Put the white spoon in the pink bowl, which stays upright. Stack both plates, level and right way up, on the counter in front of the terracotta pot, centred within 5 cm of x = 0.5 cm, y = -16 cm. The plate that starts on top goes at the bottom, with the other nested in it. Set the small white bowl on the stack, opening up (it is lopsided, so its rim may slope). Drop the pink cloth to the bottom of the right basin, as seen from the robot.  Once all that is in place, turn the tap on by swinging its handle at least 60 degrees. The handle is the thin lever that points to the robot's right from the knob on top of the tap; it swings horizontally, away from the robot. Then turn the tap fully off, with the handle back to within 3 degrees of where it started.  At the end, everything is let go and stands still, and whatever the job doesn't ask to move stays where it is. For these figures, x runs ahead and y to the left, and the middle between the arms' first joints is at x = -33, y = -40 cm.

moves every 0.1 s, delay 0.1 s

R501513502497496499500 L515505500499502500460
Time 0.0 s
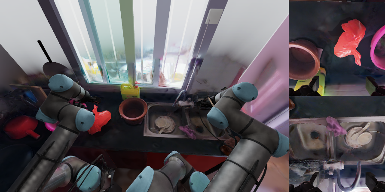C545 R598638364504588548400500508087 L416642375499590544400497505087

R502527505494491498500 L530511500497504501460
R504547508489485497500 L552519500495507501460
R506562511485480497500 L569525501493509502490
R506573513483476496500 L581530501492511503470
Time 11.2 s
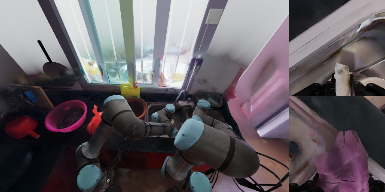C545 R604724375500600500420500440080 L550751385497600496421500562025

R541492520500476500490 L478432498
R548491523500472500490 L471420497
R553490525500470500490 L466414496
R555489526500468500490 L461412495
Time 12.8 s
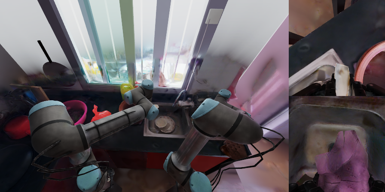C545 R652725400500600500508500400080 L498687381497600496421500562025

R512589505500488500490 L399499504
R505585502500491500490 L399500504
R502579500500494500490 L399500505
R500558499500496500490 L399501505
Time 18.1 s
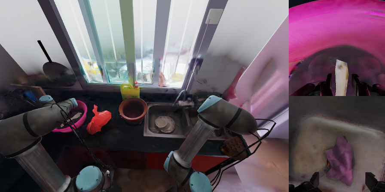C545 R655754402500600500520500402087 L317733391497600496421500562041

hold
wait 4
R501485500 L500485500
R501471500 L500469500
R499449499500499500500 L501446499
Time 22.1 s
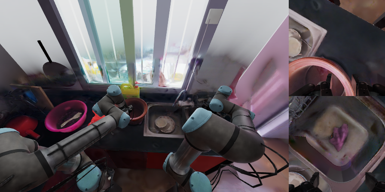C545 R635703388500600499560500420087 L473690381513599510414516451041

L598521500501479496500
L595530503502480495500
L592537505503481495500
L587547507503482495500
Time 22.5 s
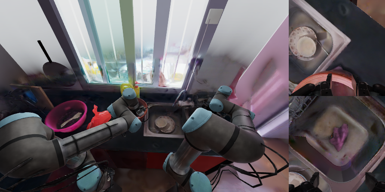C545 R635703388500600499560500420087 L493695382515598513423519439041

L583554509504483495500
L578561511504484495500
L574566512505485495500
L568572514504487495500
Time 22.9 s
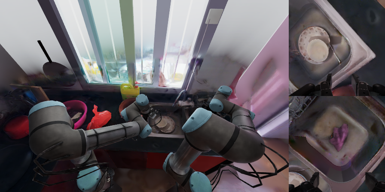C545 R635703388500600499560500420087 L515709385516597519435525428041

L563576515504488496500
L554581517503491497500
L547585519503492497500
L536581519502495498500
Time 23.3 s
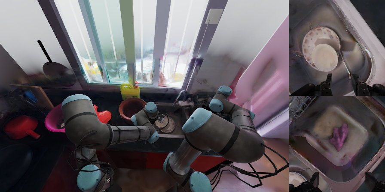C545 R635703388500600499560500420087 L530727390517596524443529423041

L527576518502497499500
L518555513
L511537508
L506521505
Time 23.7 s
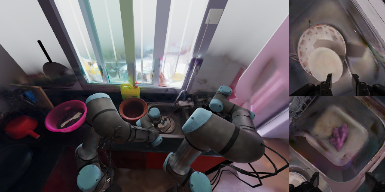C545 R635703388500600499560500420087 L536744394518595526445531423041

L503511502
L502505501
L501503501
hold
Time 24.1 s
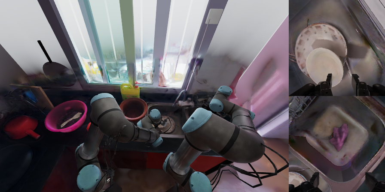C545 R635703388500600499560500420087 L536746394518595526445531423041

hold
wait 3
L502509502
L504518504
L506531507
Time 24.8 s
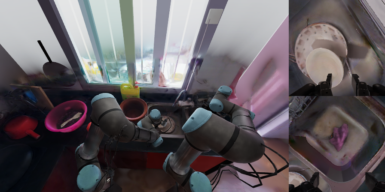C545 R635703388500600499560500420087 L537747395518595526445531423041

L508542510
L508544511
L508544511
L506533509
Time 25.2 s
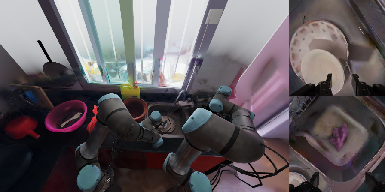C545 R635703388500600499560500420087 L539757397518595526445531423041

L504522506
L502512504
L501506502
L500503501
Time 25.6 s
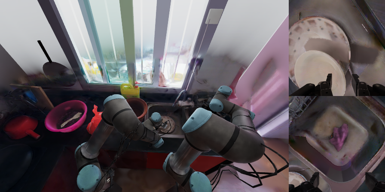C545 R635703388500600499560500420087 L540762398518595526445531423041

hold
hold
hold
hold
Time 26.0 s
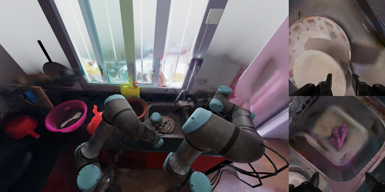C545 R635703388500600499560500420087 L540763399518595526445531423041

hold
L500499499499500500460
L500499499499500500460
L500499500499500500460
hold
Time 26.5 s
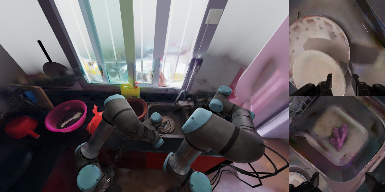C545 R635703388500600499560500420087 L540763398517595525445531422026

L501498501500500500474
L500500500500500500486
L500501499500500500486
L500501499500500500486
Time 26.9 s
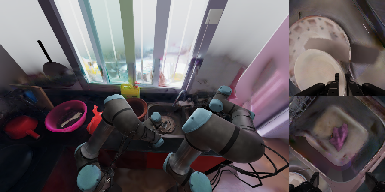C545 R635703388500600499560500420087 L540762399518595525445531422013

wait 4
L499491500501500499490
L499480500502500498490
L498462498505501496490
L497447497509502493490
L493433492512503491491
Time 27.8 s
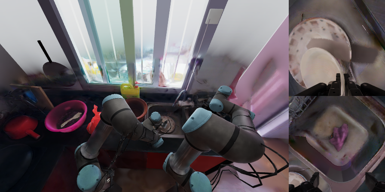C545 R635703388500600499560500420087 L539757398520594527445534423007

L490423488514505489493
L485419483513505489493
L481417479512506490493
L480425479510505492493
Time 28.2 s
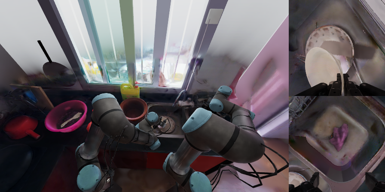C545 R635703388500600499560500420087 L537739394528589536446546430007

L480432480508505493493
L485451486506503495493
L490468492504502497493
L495481496502501498493
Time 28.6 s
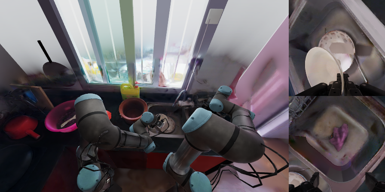C545 R635703388500600499560500420087 L533725390534585540446553435007

L498490499
L499494500
L500496500
L500497501
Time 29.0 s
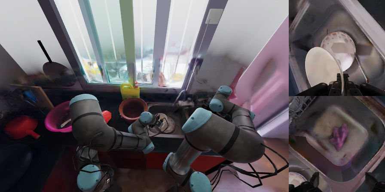C545 R635703388500600499560500420087 L532723389535584541446554435007

hold
hold
hold
hold
R486503501500500500467 L493487497
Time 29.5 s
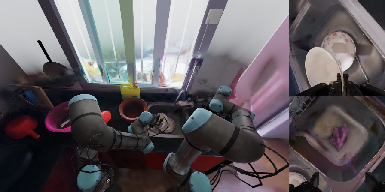C545 R635703388500600499560500420087 L532722389535584541446554435007

R472506503500500500467 L486473493
R450511506500501500467 L475454487500499501493
R434515508 L466439482
R422517509500500500480 L458429479499498501493
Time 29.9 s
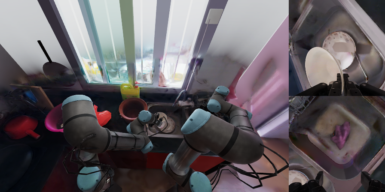C545 R630705389500600499560500420065 L529716388535584541446554435007

R415519510 L452423477499497501493
R411520510 L444425477498496501493
R410520510 L437429477498495502493
R410523510 L427438479499493502493
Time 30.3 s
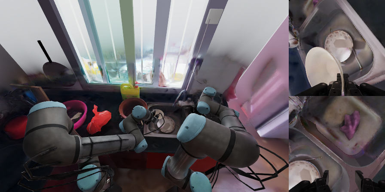C545 R610709391500600499560500420054 L519698383534585541447553434007

R410526510 L419446481499492501493
R415536509 L412458484499490501493
R420546508 L407468486499489501493
R434560507 L403478488500488501493
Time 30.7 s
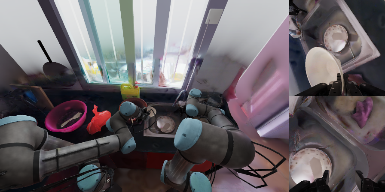C545 R589715393500600500560500420054 L500684378530586542451552430007

R445571505 L401484489500487500493
R462580503 L400488490500487500493
R475587501 L400490490500487500493
R485582500 L400492491500487500493
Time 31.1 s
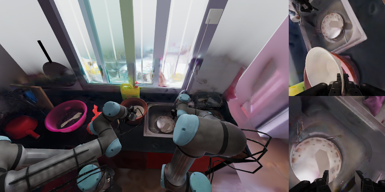C545 R574733394500600500560500420054 L474678374525586545460552425007

R491576499 L400492490500487500493
R495555498 L400492490500487500493
R497536498 L400492490500487500493
R498521498 L400492490500487500493
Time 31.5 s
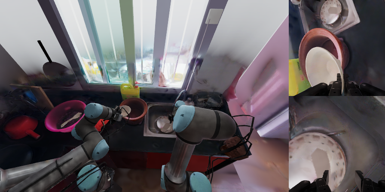C545 R572748394500600500560500420054 L452676372520585548467552421007

R499511498 L400492490499487501493
R499506499 L409492490499488501493
R499503499 L417493491500489500493
L441494493500492500493
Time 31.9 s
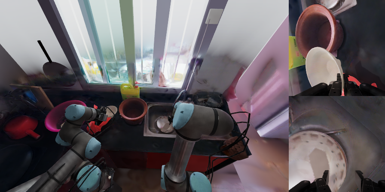C545 R572753394500600500560500420054 L426674369514586549477551417007

L462496496500495500493
L480498498500497500493
L490499499
L496500500
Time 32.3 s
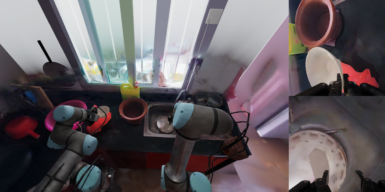C545 R572753394500600499560499420054 L417673368512586550480552417007

hold
R500498501
R501498501
hold
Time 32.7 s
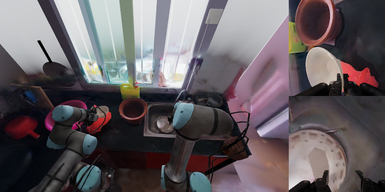C545 R572753394500600499560499420054 L416673368512586550481551416007

hold
hold
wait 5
R498514500501503500500
R497528500501506500500
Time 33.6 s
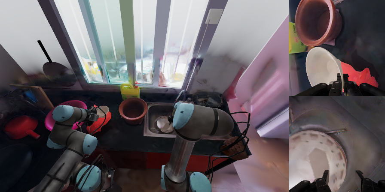C545 R572752394500600500560500420054 L417673368512586550480551416007

R496542499500508501500
R494552498500509501500
R495550498500507501500
R496545498500505500500
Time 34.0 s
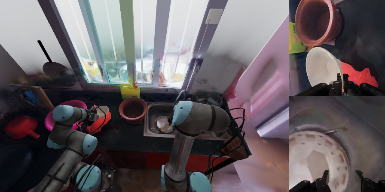C545 R572762394500600501555501416054 L417673368512586550480551416007

R497532498499503500500
R498521498
R499512498
R499506499
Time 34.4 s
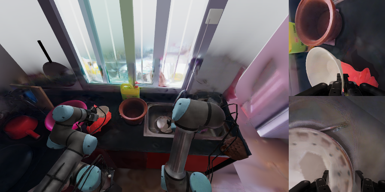C545 R571769394500600500553500415054 L417673368512586550480551416007

R499503499
R499502499
hold
hold
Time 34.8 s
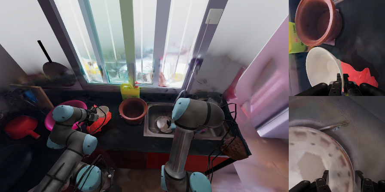C545 R571770394500600500553500415054 L417673368512586550480551416007

hold
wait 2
R500499500501500500460
R500499500501500500460
R500499500501500500460
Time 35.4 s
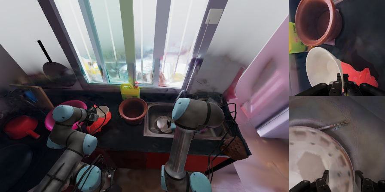C545 R571770394500600500553500415054 L417673368512586550480551416007

hold
R500499501500500500460
R500500499500500500463
R500500500499500500463
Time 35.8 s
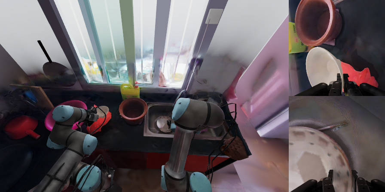C545 R571770394500600501553501415036 L417673368512586550480551416007

R500500500499500500464
hold
hold
hold
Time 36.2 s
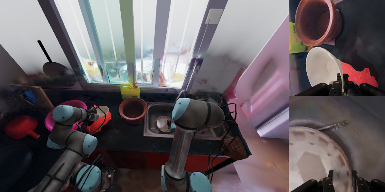C545 R571770394500600500553500415036 L417673368512586550480551416007

hold
R501499499
R501498498
R501496498
R502495497501500500490
R502493497502500501490
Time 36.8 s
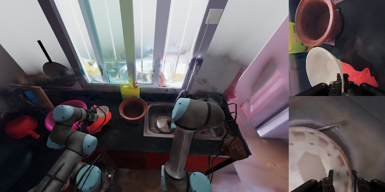C545 R571769393500600500553500415035 L417673368512586550480551416007

R502492497503500502490
R502491498504500502490
R502491498505500502467
R501491498505500502468
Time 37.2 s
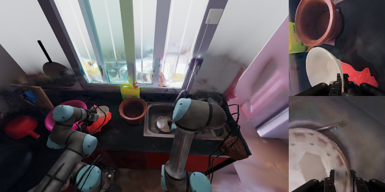C545 R572767393498600502553503415030 L417673368512586550480551416007

R501491499505500502470
R501492499505500503471
R501492499505500503473
R501492500505500503474
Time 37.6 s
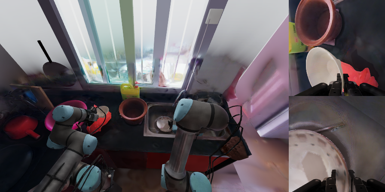C545 R572765392496600506552507415025 L417673368512586550480551416007

R500492500505500503475
R500493500505500503476
R500493500505500503477
R500493500505500503478
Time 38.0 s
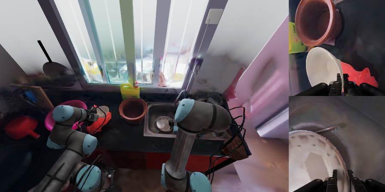C545 R572763392493599510552512416021 L417673368512586550480551416006

R500493501505500503479
R500493501505500503480
R500493501505500503490
R500493501506500503490
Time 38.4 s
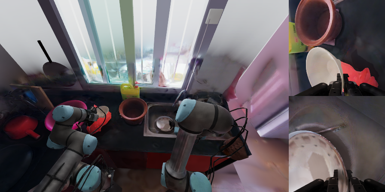C545 R572762392491599514552517416017 L417673368512586550480551416006

R500493501506500503490
R500492501506500503490
R500492501507500503490
R500491501507500504490
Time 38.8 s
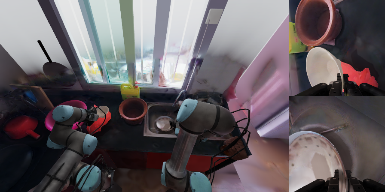C545 R572760392488597519551522417015 L417673368512586550480551416006

R500490502507500504490
R500489502508500504490
R500489502508500504490
R500488502509500505490
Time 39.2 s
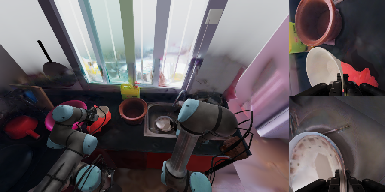C545 R572758392485596524551528418012 L417673368512586550480551416006

R499488502509500505490
R499486502510500506490
R499484502511500506490
R499479502513500507490
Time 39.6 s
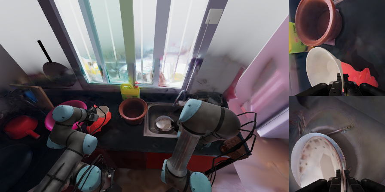C545 R571755393481593531549536421009 L417673368512586550480551416006

R499475502515500508492
R500469502518500510492
R500464501520500511493
R501455500523500513494
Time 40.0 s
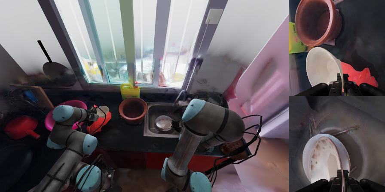C545 R571750393474587541546549426006 L417673368512586550480551416006

R502448498525500514494
R503447497524500513494
R503447497523500513494
R503460498517500509494
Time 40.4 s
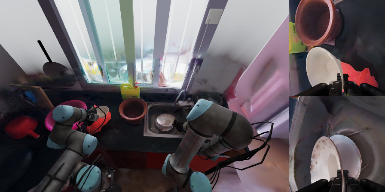C545 R571739393464574557539567437006 L417673368512586550480551416006

R502473498512500506494
R501485499507500503494
R501492500504500501494
R500496500
